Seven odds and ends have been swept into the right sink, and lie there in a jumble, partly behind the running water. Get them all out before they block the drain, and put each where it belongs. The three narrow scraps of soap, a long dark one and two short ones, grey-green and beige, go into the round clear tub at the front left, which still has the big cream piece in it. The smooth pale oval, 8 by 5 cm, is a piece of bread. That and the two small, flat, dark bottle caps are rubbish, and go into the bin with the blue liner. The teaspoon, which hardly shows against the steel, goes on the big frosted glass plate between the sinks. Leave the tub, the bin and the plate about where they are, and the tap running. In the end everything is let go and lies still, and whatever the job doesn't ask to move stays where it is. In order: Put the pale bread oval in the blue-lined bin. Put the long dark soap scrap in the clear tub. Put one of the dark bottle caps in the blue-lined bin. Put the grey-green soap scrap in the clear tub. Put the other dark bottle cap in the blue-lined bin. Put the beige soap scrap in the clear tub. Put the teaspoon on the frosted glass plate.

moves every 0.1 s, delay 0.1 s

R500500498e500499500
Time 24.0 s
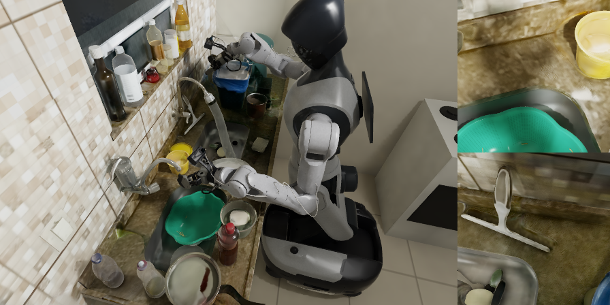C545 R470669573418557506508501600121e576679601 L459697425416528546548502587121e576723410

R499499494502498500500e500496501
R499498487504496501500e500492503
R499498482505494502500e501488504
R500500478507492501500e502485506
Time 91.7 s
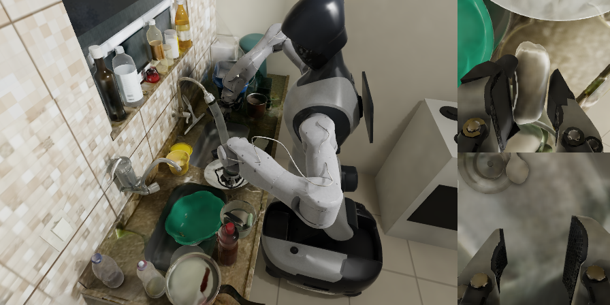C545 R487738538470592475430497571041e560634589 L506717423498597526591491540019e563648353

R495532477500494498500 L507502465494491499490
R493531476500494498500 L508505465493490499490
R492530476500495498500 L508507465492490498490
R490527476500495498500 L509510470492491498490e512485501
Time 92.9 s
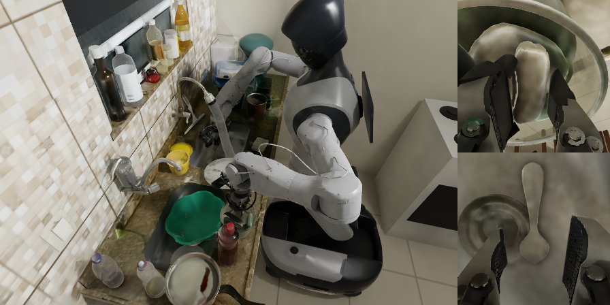C545 R476762518479594472419500559041e542653569 L513727397500600500573500568024e573640352

R496506490501498499500 Le499494501
R499505494 L499488500502500501500e506488502
R500502496 L500476500503500502500
R501501498 L498472499505500506500
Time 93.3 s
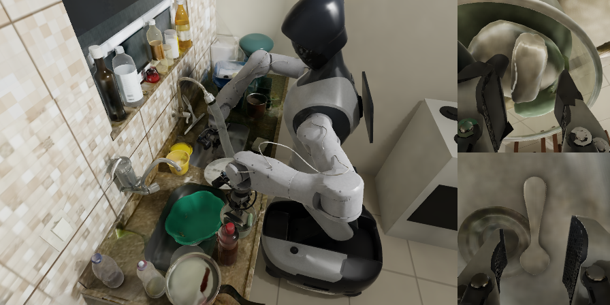C545 R475764515480594473418499558041e540655565 L513724398499600502574499568029e575638353

R501501499 L498475500507500508500
R502501498 L498479500506499507500
R502501498 L499484500505499505500
R501501499 L498490500503500504500
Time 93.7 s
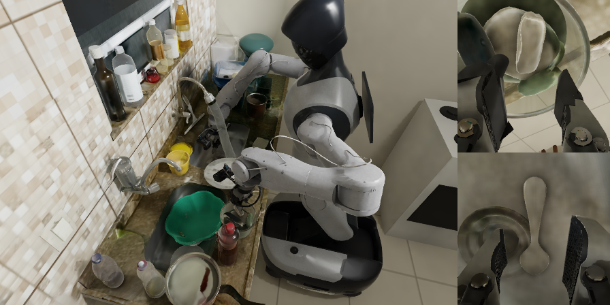C545 R475764515480594473418499558041e540655565 L513715398491599510574500568029e584633354

L498492499504500504500e513490505
L499492501505500504500e514490505
L500491499504499504500
L500492500504500504500
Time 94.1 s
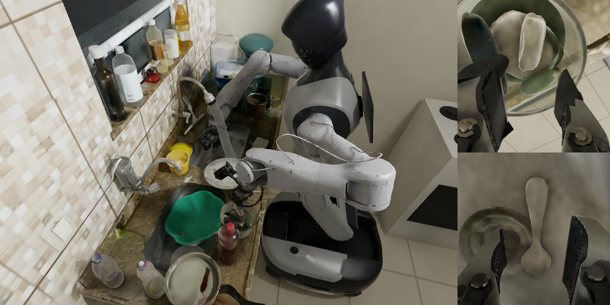C545 R475764515481594473418500557041e540656565 L513712398486598516574500568029e590630355

L499492500504500504500
L499492500504500504500
L499494501503500503500
L499497500
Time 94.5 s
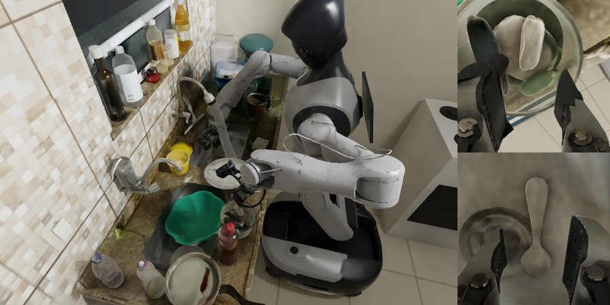C545 R475764515481594473418500557041e540656565 L513709398481596521574500568029e595629357

hold
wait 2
R503511504503501497500
R506522508507501495500
R507526507508501494500
